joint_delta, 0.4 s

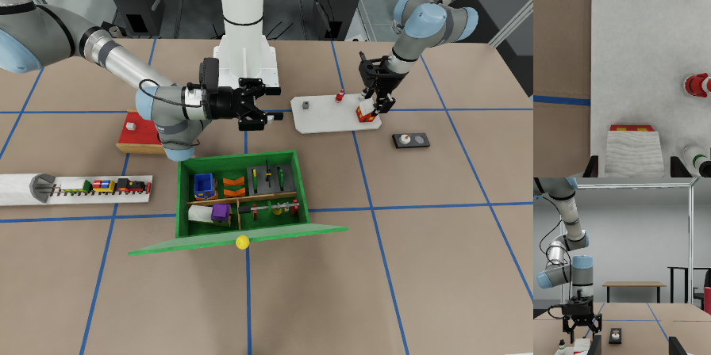R joints 30 -44 61 30 109 21, 411 84 270, 1 100 0, 100 -1 0, 74. L joints -23 -72 -122 -119 -106 13, 243 446 65, 0 0 -100, -100 -6 0, 76. Camera 804 7 707, -41 7 -91, 6 100 5

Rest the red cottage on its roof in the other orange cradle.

R500500500500500500499 L501495509494501499501
